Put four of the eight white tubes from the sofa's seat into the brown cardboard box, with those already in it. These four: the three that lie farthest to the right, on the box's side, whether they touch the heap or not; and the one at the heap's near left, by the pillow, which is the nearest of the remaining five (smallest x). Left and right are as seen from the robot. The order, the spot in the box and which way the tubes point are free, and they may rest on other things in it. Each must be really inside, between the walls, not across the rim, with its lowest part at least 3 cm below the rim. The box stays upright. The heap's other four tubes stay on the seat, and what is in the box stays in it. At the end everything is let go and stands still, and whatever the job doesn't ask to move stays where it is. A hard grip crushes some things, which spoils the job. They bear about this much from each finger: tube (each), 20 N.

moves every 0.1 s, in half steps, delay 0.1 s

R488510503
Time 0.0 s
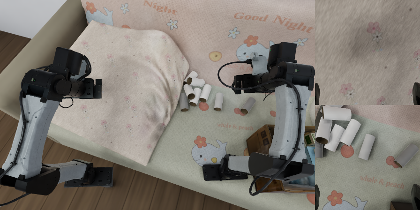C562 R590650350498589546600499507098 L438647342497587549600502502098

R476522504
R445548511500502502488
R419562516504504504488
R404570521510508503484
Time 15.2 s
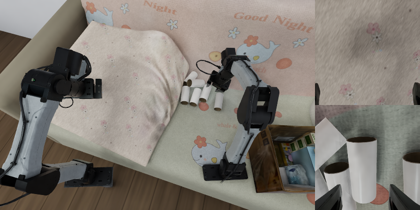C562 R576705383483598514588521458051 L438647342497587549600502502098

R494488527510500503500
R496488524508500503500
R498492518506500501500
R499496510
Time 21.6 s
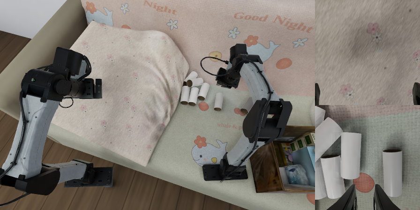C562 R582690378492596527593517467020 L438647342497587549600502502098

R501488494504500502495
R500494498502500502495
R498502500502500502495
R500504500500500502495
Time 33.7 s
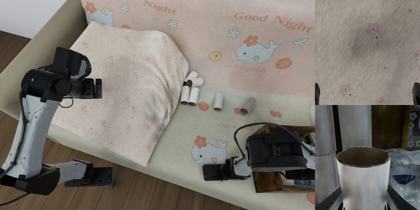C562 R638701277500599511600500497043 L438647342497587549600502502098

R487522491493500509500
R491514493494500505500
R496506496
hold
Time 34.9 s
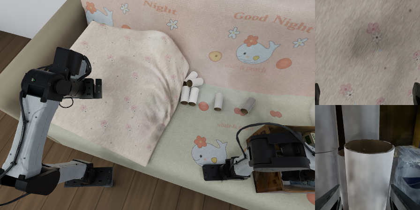C562 R637703275498600508600502498051 L438647342497587549600502502098

R498320516502500458500
R486312523504500459500
R463336556507502471500
R446358586512504479500
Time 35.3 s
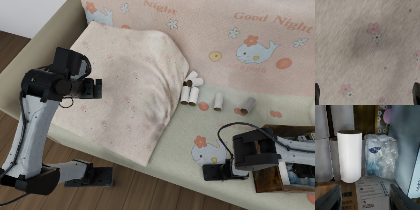C562 R640674277525597505597475499051 L438647342497587549600502502098

R425408624518508494500
R412444635518518502500
R409480637517526510500
R416492633515534511500
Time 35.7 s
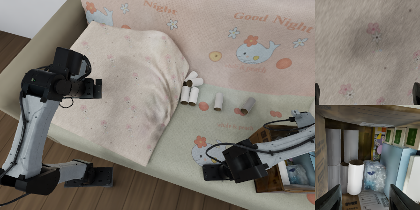C562 R628664302525596515596473506051 L438647342497587549600502502098

R426502626513542509500
R434512627513546511500
R442526628511546511500
R448534633511544509500
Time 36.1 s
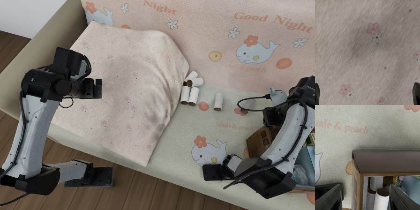C562 R613668323518597514598482500051 L438647342497587549600502502098

R451544641513542507500
R452552645515538507500
R452564645515536507500
R451572643515532509500
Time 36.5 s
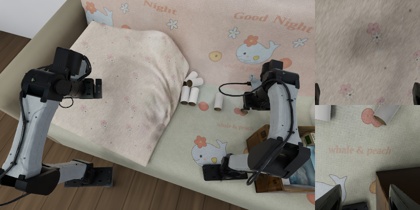C562 R602679343513599509599488489051 L438647342497587549600502502098

R451584639511528511500
R447592638511526513500
R448586626511522515500
R451572615513520515500
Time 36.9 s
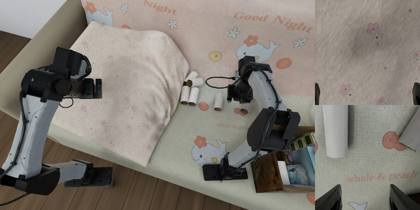C562 R594698359509600502598491480051 L438647342497587549600502502098

R463542596515516513500
R471522579517512510500
R481502556515508509500
R486492542513506507500
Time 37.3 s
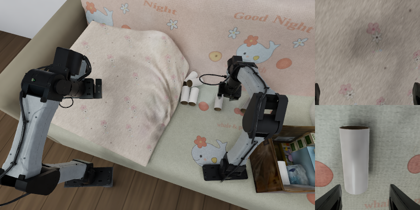C562 R591705367506600504597495475051 L438647342497587549600502502098

R489488533513504505500
R491490529511504505500
R491490527508502503500
R490490525508502503500
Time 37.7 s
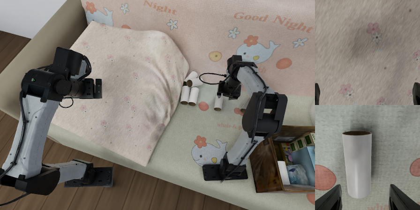C562 R590705369505600505596496474051 L438647342497587549600502502098

R492492523508502503500
R495496515
R497500506
R498500504
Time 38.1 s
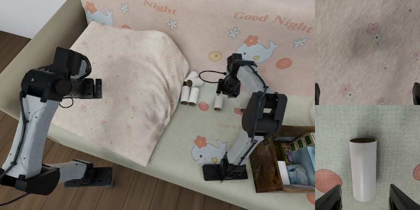C562 R589704371504600508596499473051 L438647342497587549600502502098

hold
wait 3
R500514500
R500530502
R500556502
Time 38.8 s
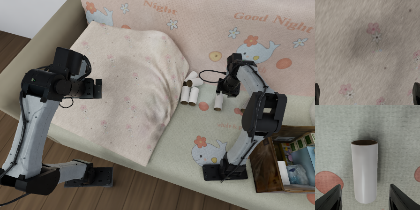C562 R589705372504599510596499472051 L438647342497587549600502502098

R500582496
R499586490
R499578494
R500550498
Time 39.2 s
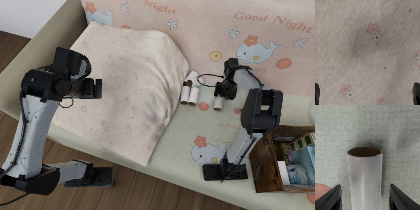C562 R589714372504600508596499473051 L438647342497587549600502502098

R500534498
R501524494500498500495
R501520488498498500495
R500520484494498499495
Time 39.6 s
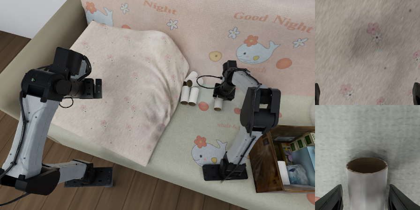C562 R589718375504599512596500473047 L438647342497587549600502502098

R500520482494498499495
R500518480494498499495
R500516482494498501495
R500512484494498501495
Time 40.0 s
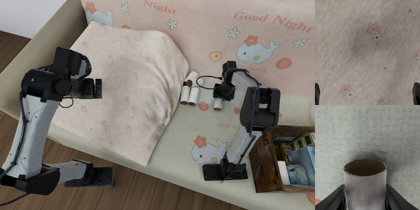C562 R589719374504599511596499473041 L438647342497587549600502502098

R501506490496498500495
R501504492
R501504492
R501504492
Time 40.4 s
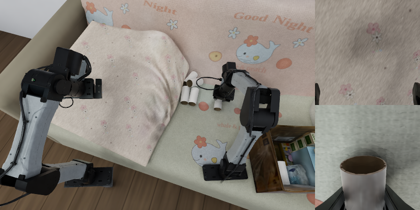C562 R589720373504599510596499473037 L438647342497587549600502502098

R501504494
R501504494
R501504494
R502504496
R500502496
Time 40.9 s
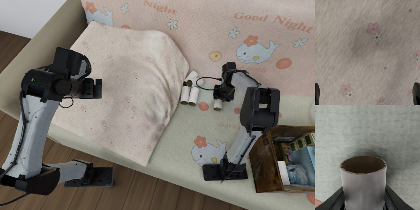C562 R589720373504599510597499474037 L438647342497587549600502502098

R500502496
R500502496
R500502496
R500502496
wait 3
R500482496
R500462496
R503418490500500498495
R507374485504500496495
R518332476513496491495
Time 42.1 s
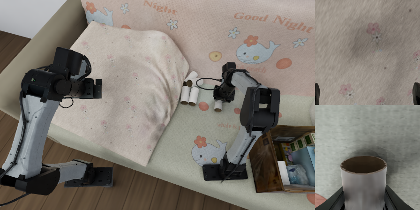C562 R589718370503600504597498474036 L438647342497587549600502502098

R529298465523492486508
R543292442526490479500
R557302424524490476500
R567324403521488472500
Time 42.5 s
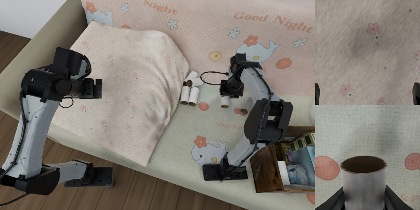C562 R592692363507599513597496478036 L438647342497587549600502502098

R572338393519486470500
R577354378519484470500
R580366370519484468500
R581386360517482468500
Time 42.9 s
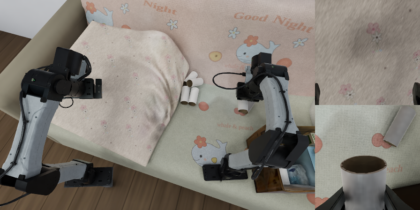C562 R603673346516597521598488481036 L438647342497587549600502502098

R578404352515480468500
R578432346511480469500
R572452347507476473500
R564468353508470475500
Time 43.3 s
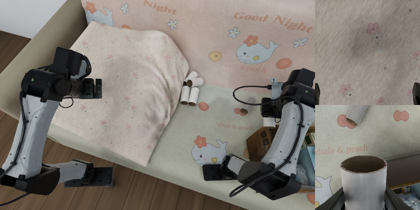C562 R616663323527593525595478480036 L438647342497587549600502502098

R559472364510464475500
R548476389510458475500
R538474414511454473500
R524474456509452473500
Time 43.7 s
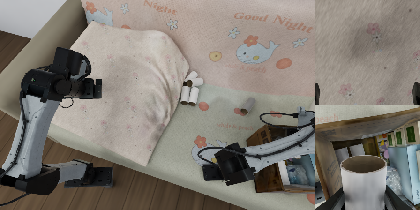C562 R629662296532591525594474477036 L438647342497587549600502502098

R516476478508456475500
R506474503506464479500
R503472512506476481500
R499472514506484483500
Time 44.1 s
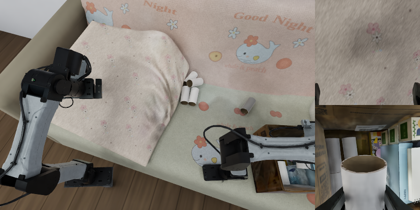C562 R632662290531590532595470490036 L438647342497587549600502502098

R497470512504492484500
R499470510505494485500
R499470508505496485500
R499472508503498486500
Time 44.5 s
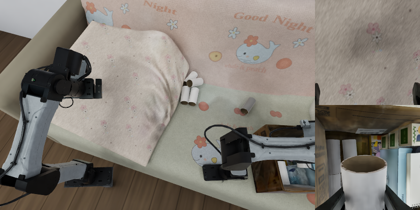C562 R632662291531588535595469495036 L438647342497587549600502502098

R498476504503500488500
R498482502501500492500
R502492502
hold
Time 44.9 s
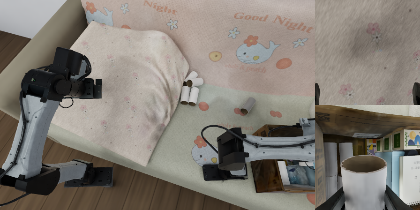C562 R632658292536586536593463495036 L438647342497587549600502502098

R502502498
R502502498
hold
hold
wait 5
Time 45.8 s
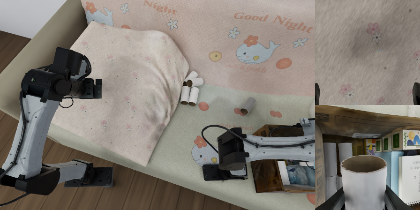C562 R632659291536586536593464495036 L438647342497587549600502502098

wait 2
R509516493496502502500
R517532486492502505500
R539574466483506510500
R558614450475508514500
R574638437469510513500
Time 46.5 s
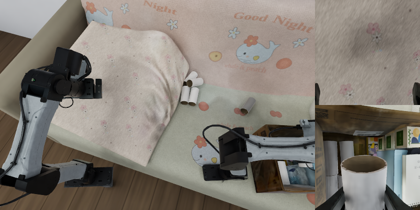C562 R633666289531589533595469494036 L438647342497587549600502502098

R586644432467510509500
R581632438470506499500
R571616445473504493500
R560596456479502490500
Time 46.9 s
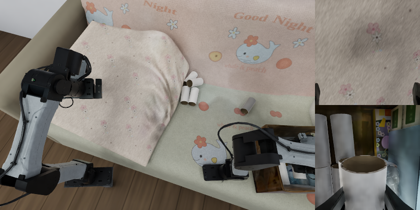C562 R642688282521595522598480493036 L438647342497587549600502502098

R553582463483502490500
R540560472487500489500
R530546477489500491500
R520528482491500493500
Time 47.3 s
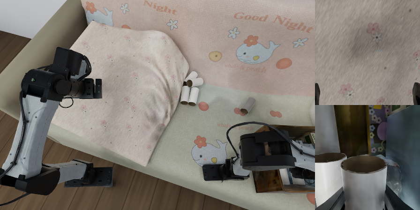C562 R647697279523596518597478493036 L438647342497587549600502502098

R513522487492500497500
R505518489494500499500
R501518490494500499500
R499518490494500501514
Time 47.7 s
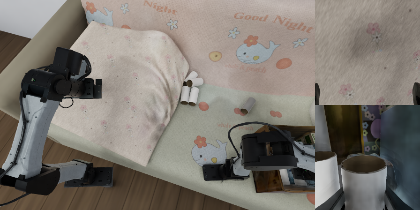C562 R649698278526595517597475493036 L438647342497587549600502502098

R499518492494500501510
R499516492494500501505
R499510494
R500506496
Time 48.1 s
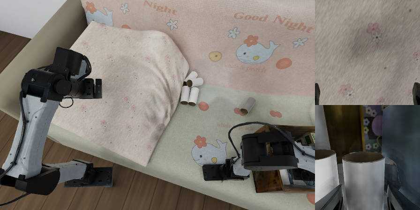C562 R649700277526595515597475494047 L438647342497587549600502502098

hold
hold
hold
hold
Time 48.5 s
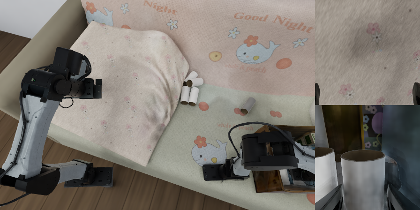C562 R649700277526596514597475494047 L438647342497587549600502502098

hold
R496482504
R493466507
R485418509
R477372512
R468334521
R449326529
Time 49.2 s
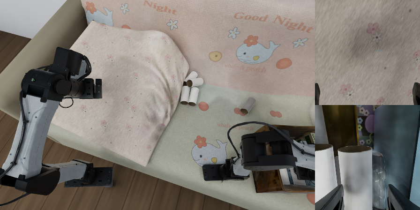C562 R651686277529595514596471495047 L438647342497587549600502502098

R432354565505510512500
R421384596508518517500
R418432630508528523500
R425462638508540523500
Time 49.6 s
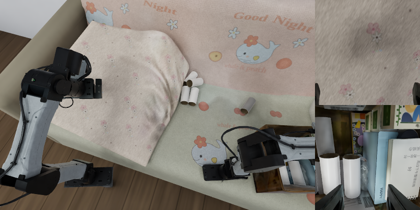C562 R646666293528594516596472498047 L438647342497587549600502502098

R436490635508550521505
R452502631506558520505
R468518630505562516505
R476524633505564514500
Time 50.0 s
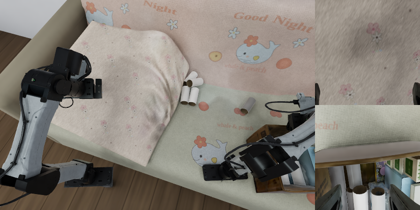C562 R636668318518597515598484486052 L438647342497587549600502502098

R482536630507564509500
R493542635509562505500
R497556633510560503500
R499566635512558503500
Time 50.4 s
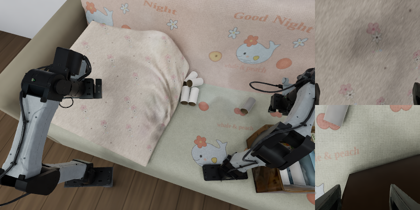C562 R630679338511599508594492466052 L438647342497587549600502502098

R500580627512556503500
R501590620513554505500
R504588602512548503500
R502584588511542505500
